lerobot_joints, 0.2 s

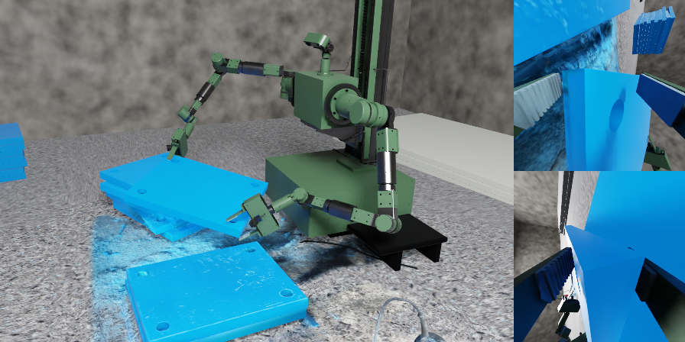R joints 5 51 -46 -76 41 -20 132, 632 -325 266, 55 67 -50, -15 -51 -85, 57. L joints 78 63 -34 -107 21 48 -143, 479 230 151, 82 -28 -50, 46 -21 86, 86. Camera 938 1742 965, -32 -88 -34, -94 34 0
{"right_j1.pos": 5.2, "right_j2.pos": 51.3, "right_j3.pos": -46.0, "right_j4.pos": -76.2, "right_j5.pos": 40.7, "right_j6.pos": -19.7, "right_j7.pos": 132.4, "right_grip.pos": 67, "left_j1.pos": 77.8, "left_j2.pos": 62.8, "left_j3.pos": -33.9, "left_j4.pos": -107.5, "left_j5.pos": 21.1, "left_j6.pos": 48.0, "left_j7.pos": -143.2, "left_grip.pos": 100}

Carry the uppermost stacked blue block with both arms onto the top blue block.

{"right_j1.pos": 6.1, "right_j2.pos": 52.3, "right_j3.pos": -47.6, "right_j4.pos": -76.4, "right_j5.pos": 40.9, "right_j6.pos": -18.8, "right_j7.pos": 134.1, "right_grip.pos": 21, "left_j1.pos": 77.9, "left_j2.pos": 63.5, "left_j3.pos": -34.0, "left_j4.pos": -106.6, "left_j5.pos": 22.3, "left_j6.pos": 47.8, "left_j7.pos": -143.6, "left_grip.pos": 100}
